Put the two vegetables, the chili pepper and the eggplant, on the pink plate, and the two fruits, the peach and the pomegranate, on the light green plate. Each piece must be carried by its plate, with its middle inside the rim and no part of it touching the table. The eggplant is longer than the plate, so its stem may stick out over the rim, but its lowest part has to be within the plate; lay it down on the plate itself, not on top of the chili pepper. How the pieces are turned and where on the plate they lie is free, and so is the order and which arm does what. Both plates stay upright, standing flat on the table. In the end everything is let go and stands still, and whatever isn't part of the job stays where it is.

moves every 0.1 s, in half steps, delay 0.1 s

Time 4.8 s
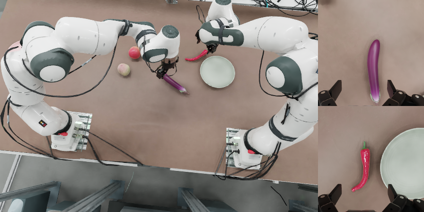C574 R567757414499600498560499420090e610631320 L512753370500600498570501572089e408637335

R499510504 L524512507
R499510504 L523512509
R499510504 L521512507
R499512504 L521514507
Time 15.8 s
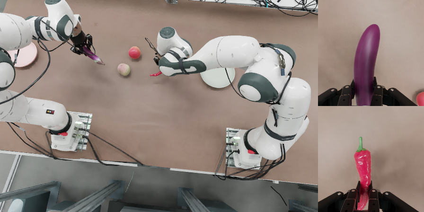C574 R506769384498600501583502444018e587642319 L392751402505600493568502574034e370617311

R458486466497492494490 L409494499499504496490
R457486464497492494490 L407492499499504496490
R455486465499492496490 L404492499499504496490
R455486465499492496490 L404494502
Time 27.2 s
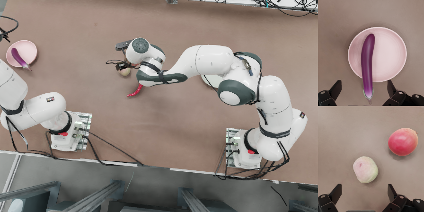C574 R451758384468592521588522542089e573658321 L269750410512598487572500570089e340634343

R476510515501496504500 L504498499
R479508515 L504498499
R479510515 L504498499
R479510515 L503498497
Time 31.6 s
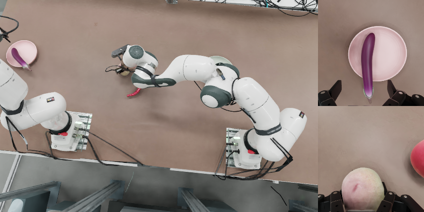C574 R441782391464591520580519558065e564686325 L270750410512598487571501570089e340634343

R501496499
R501496499
R501496496
R501496496
R501496496
R501496496
R503496497
R503496497
R501496499
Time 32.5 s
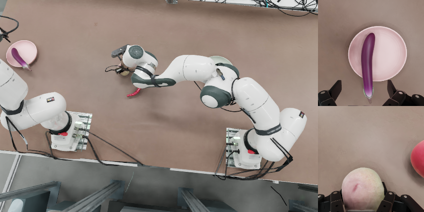C574 R441782391464591520580518557065e564686325 L270750410512598487571501570089e340634343

R503496500
R503496500
R503496500
R503498500
R503480500 L523502495
R503462500 L545502489501504501500
R511442500 L572500483503508500500
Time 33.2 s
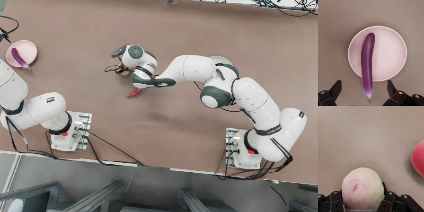C574 R441781391465591520580518558065e564685325 L271750410512598487572501570089e341633343

R521428499 L592496477503510500500
R530426496 L595490474504510499500
R554432492499496496490 L598488472504510499500
R577442490497496494490 L599490470506512500500
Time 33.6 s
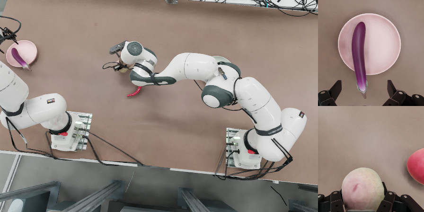C574 R440772392464590522580518558065e565681325 L282751408511598486575501566089e345629339

R589450488496496496490 L599490470506512500500
R596456484497494497490 L602492470506512500500
R601460480496494499490 L604490469506512500500
R602466476496494499490 L599490470506514500500
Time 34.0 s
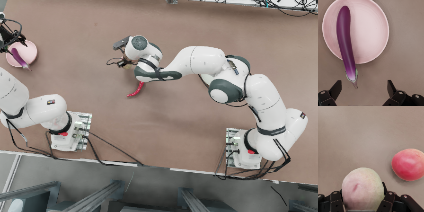C574 R448766395465591522579516559065e570670326 L296752405510599487580500560089e351624332

R605470473496494499490 L599490470506514500500
R605472473497494500490 L599490470507514499500
R605474473497494500490 L597490473506514500500
R606476474496494501490 L595490472506516500500
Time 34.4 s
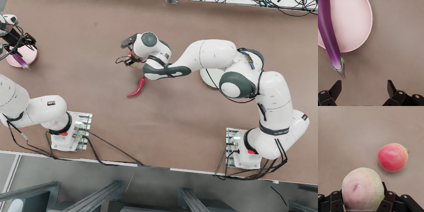C574 R460763395465591521577515562065e578660328 L310752401510599488584498554089e355621324

R608478473496494501490 L597490473506516500500
R606478474496494501490 L594488473507516502500
R606480474496496501490 L595488472507516502500
R605482473496496501490 L595488472507516502500
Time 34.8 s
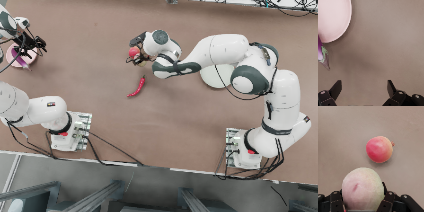C574 R472761396465591520575515564065e585652328 L324753398509599488589497546089e359618317

R604482472496496501490 L592488471507516502500
R604484472496496501490 L592488471507518502500
R605484473496496501490 L591488473507518502500
R604484474496496501490 L589488474507518502500
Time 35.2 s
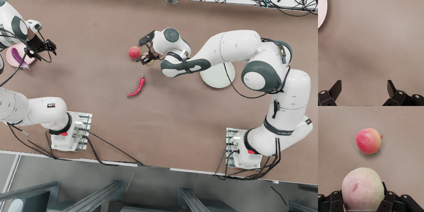C574 R483760396464592518573515567065e593646328 L339753394508599490593496536089e362617309

R606484474497496503490 L591488476507516502500
R606486474497496503490 L592490474507516502500
R605488476 L591490476507516502500
R606488474499496501490 L594490476507518499500
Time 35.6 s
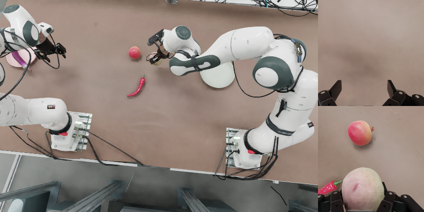C574 R495759397463592516570516569065e601641328 L352753390506599490596497526089e364616303

R605490476 L595488477507518499500
R604490474500496500490 L595488477507516499500
R605490476 L598488477509514497500
R605492476500498500490 L601490477507514496500
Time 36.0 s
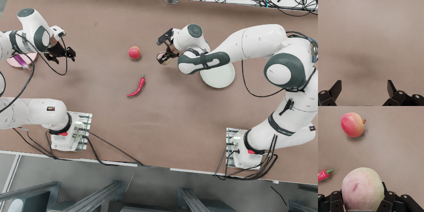C574 R507758397463592514568517572065e609637327 L366753387503600491599498515089e366616298

R605492476500498500490 L601490477507514496500
R605494476500498500490 L601490477507514496500
R606494477500498500490 L601490477507514496500
R604496477500498500490 L599490476507514496500
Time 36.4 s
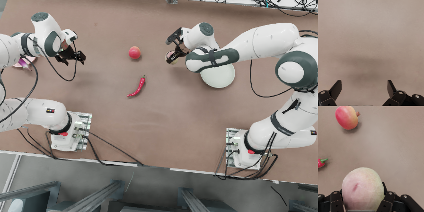C574 R519758398462591512565517574065e616634326 L380754383502600493600498505089e367616294

R606498477501498499490 L599490476504514496500
R606500477501498499490 L601490477504514496500
R605500476 L598492477504514496500
R605502476503500497490 L601492477504514496500
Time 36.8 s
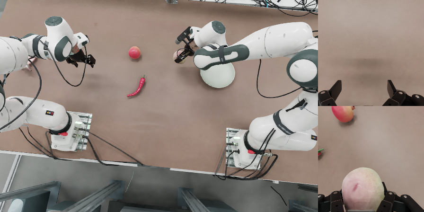C574 R531758398460591511562519576065e624632324 L393754380501600495600498495089e368616292

R606504477501498496490 L601494477504514496500
R605506476 L601494477504514496500
R605508476501500496490 L602496479503512497500
R606512474500500494490 L605498479501512496500
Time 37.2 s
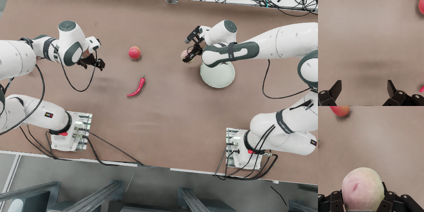C574 R543757399459590510560519578065e631631322 L407754376501600497599499485089e369616292

R605514473500500494490 L605500482501512496500
R606516472499500493490 L609502483499512496500
R605518470499498493490 L612504483499512496500
R602520467499498493490 L615506483496510496500
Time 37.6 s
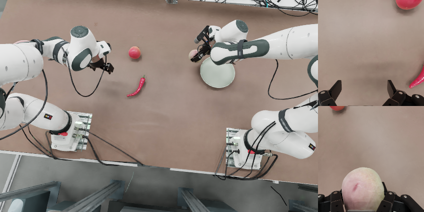C574 R555758401457590510558518580065e638630320 L419754372500600500597500476089e370617292

R601522469497498491490 L616508482496510496500
R599526467496500493490 L618510483494510497500
R595528469496500493490 L615510483494510497500
R592532469497500494490 L615510483496510499500
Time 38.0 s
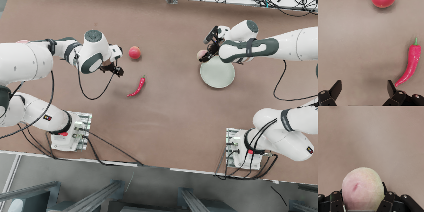C574 R567759401458590510556517581065e644629317 L434755368500600501595500469089e374616296

R588536467496500496490 L613512484497510500500
R581538466496500496490 L609512486497510500500
R556530465494500497490 L582510493497506500500
R544534465493500498490 L574510495496504499500
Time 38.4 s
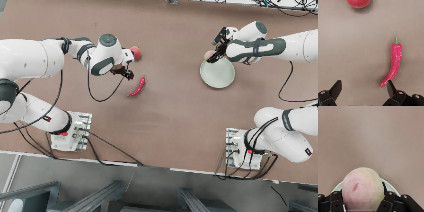C574 R579762401460591510555515582064e648629315 L448756365500600501593501463089e378617302

R536538468 L567510497499502499500
R537540469 L564508497499502499500
R536540471 L561508494
R530536471 L554506495
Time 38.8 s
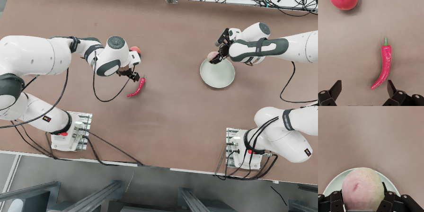C574 R584765401459591509555516582064e650630315 L455757363500600501592501461089e381618307

R522536471 L545508498
R517534472 L540508501
R516534473 L538508502
R514534475 L537508500
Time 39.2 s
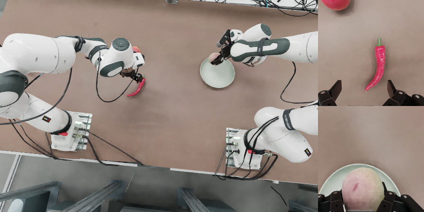C574 R586767401459591508555518582064e651631316 L459758362500600501592501460089e383618310

R513534476 L538508499
R513534479 L538508499
R512528480 L534506500
R509524480 L527504502
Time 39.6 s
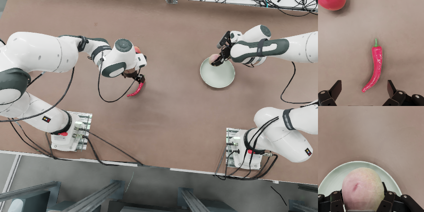C574 R587769400459591507555518582064e652632318 L462759362500600501592501460089e384619312

R507520482 L523502503
R507518482 L521500505
R509516483 L518500504
R510516482 L518500504
R510516482 L518500504
R510516482 L518500504
R510516482 L518500504
R510516482 L517500503
